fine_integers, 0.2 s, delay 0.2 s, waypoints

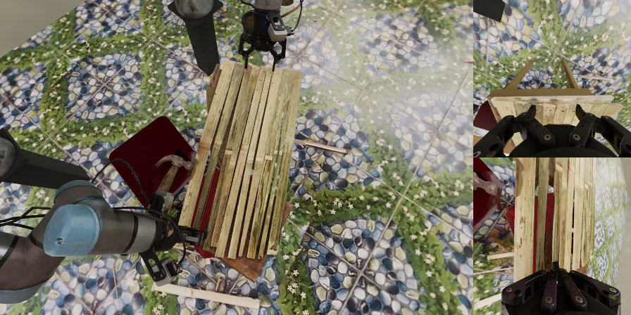R 660 -123 26, 45 29 -84, 71 46 54, 0. L 408 384 17, 28 -39 -88, 82 57 1, 88. Camera 702 -8 600, -21 18 -96, 72 69 -3
65957,-12327,2638,13321,24429,7102,0,40816,38418,1693,12428,23687,-3133,8760

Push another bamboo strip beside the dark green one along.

66831,-11676,2907,13293,24395,7116,0,40652,38519,1537,12428,23770,-3119,8760
